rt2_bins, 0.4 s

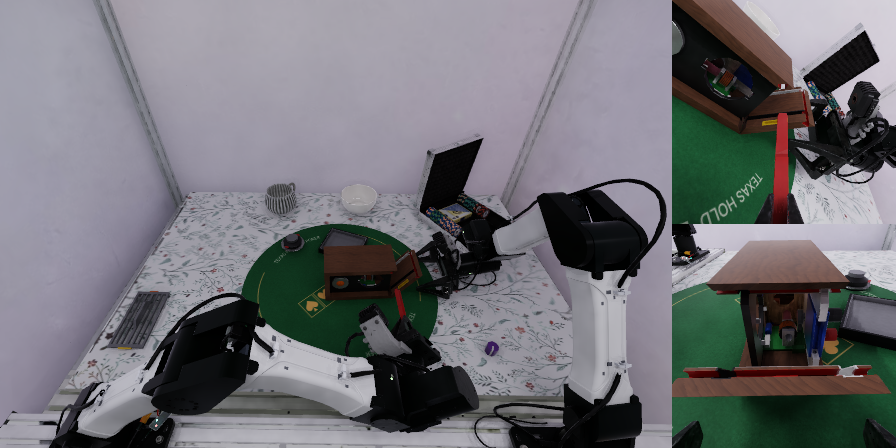R 366 -190 43, -5 97 -22, 100 6 1, 95. L 188 -127 98, 98 -12 -18, 4 -71 71, 7. Camera -167 -1 655, 76 2 -65, 2 -100 0

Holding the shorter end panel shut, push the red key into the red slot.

0 128 128 128 128 128 128 0 128 128 128 128 128 128 255
